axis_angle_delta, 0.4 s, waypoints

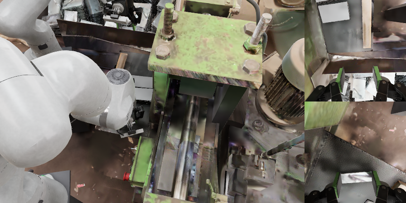R 309 -45 13, 0 0 -100, -98 -18 0, 61. L 352 284 224, 1 0 -100, -95 32 -1, 59. Camera 347 -490 974, 7 48 -87, 99 -14 0

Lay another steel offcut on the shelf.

right position: -0.2 -0.2 -0.1; gripper: 2.1
left position: 0.0 0.0 0.0; gripper: 6.0
